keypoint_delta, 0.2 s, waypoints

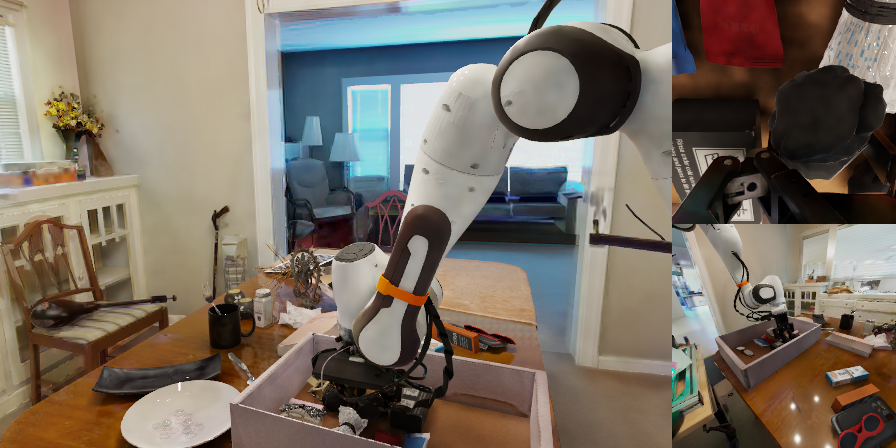R 65 516 796, 10 97 23, -93 1 37, 64. Camera 539, 0 19 98, 100 1 0

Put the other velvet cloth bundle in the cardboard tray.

R500494499495501501503501497
